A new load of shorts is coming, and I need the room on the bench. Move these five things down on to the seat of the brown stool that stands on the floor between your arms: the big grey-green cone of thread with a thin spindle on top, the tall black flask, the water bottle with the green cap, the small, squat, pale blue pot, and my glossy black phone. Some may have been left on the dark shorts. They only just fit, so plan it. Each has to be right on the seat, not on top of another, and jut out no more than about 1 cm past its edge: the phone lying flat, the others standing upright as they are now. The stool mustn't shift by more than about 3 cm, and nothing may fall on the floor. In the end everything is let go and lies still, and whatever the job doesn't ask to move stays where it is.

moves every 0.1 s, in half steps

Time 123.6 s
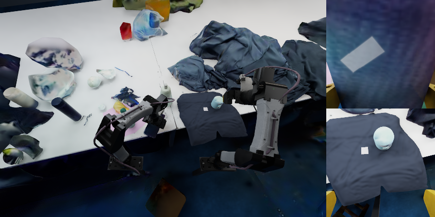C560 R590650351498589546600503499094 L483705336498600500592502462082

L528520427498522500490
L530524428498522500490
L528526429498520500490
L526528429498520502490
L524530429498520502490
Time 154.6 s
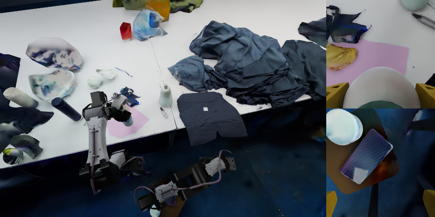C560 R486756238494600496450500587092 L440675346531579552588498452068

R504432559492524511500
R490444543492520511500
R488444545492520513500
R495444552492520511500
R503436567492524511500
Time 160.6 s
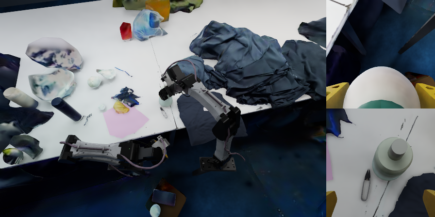C560 R503671380465584542579502562092 L495698294552579532559494419068

R508480544505512505500 L494592473511494510490
R509484536504510503500 L494590473511496508490
R510486532504508503500 L489590476513496508490
R508488527504506503500 L487592480513496508490
R507490523504506503500 L484592482515496508490
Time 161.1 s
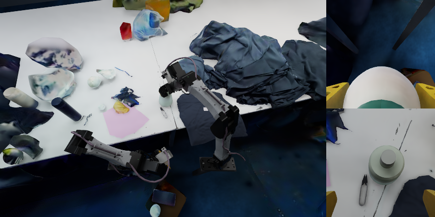C560 R503669383466583544581502559092 L499711283554579528554493416068

R505492521504506503500 L484590484515498508490
R505492519 L480592485515498508490
R505492519 L478592487517500508490
R505492519 L473590490517500508490
R504494517 L469590492519500509490
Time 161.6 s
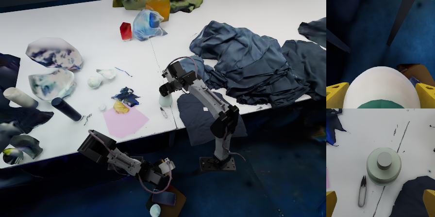C560 R504669384466583545582502558092 L503726273556580524548493412068

R503496510 L467590493519500507490
R499496506 L466588497519500507490
R497496504 L462588501520500505490
L461586503520500505490
L459582504520500505490
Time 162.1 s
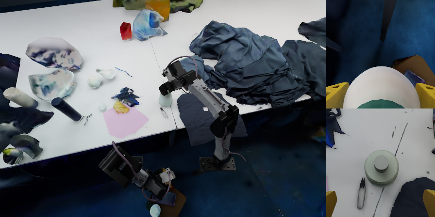C560 R504668386467582546582502557092 L502743261557580519540493409068

L461578505520500505490
L471568502520500501490
L482556501519498497490
L487544506517498494490
L488534512515496494490
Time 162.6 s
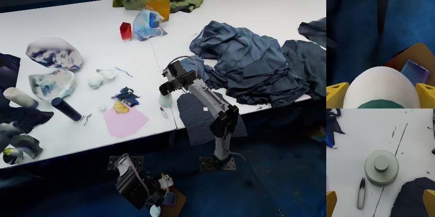C560 R504668386467582546582502557092 L500757254556581517536495407068

L487528520517496496490
L486522524517496496490
L486518524517496494490
L484516526517496494490
L484514528519496497490
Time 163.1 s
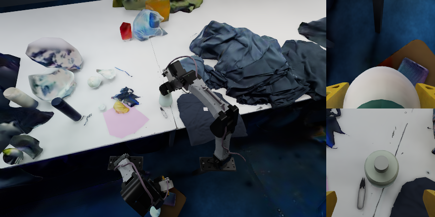C560 R504668386467582546582502557092 L501761252556581516534494406068

L486514530519496497490
L486514528519496495490
L483512532519496497490
L483506536517496496490
L485500538517496494490
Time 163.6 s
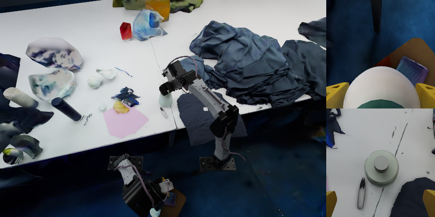C560 R504668386467582546582502557092 L501763250556581516533495406068

L484500540517496494490
L480502542519496497490
L480502544520496499490
L480502542518496499490
L485500536514496498490
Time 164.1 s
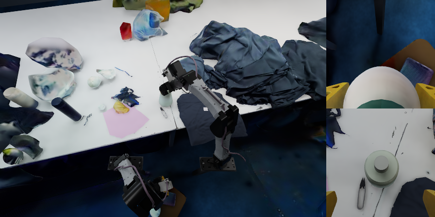C560 R504668386467582546582502557092 L500763252557580518534497406068

L490500525510496497490
L496498512
hold
hold
hold
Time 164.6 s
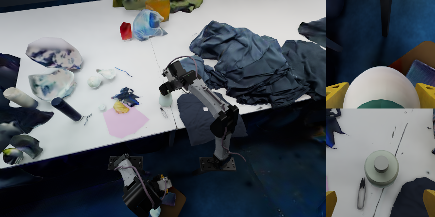C560 R504668386467582546582502557092 L499763255558578523535501406068

hold
R494520511 L497508495
R489540523 L495516493
R486566528 L495520493
R488582525493500495500 L503516490
R492588515491498493500 L510510483494500497490
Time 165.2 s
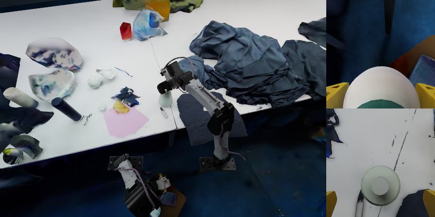C560 R500672392464579549582502557092 L496766256556579525535504406068

R495578507489498492500 L515506482495500495490
R498566502491498493500 L512506484495500495490
R498556502493498495500 L512508486
R500550500495498495500 L512508486
R501550496493498495500 L512506486
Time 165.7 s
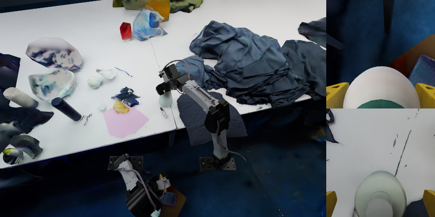C560 R498680395465580549582502556092 L496768256556579524535503406068

R503552496491498495500 L512504486
R505546495491498495500 L512502486
R503544494493498495500 L512504486
R503540494495498495500 L512506486
R501542494493498495500 L512508486
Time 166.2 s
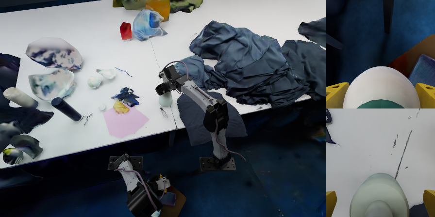C560 R497683397465580549583502556092 L496769255557579524535503407068

R503544490491498493500 L512504486
R504540488491498495500 L512502486
R506530489493498495500 L512500486
R506524489495498495500 L512500486
R506524489495498495500 L512500488
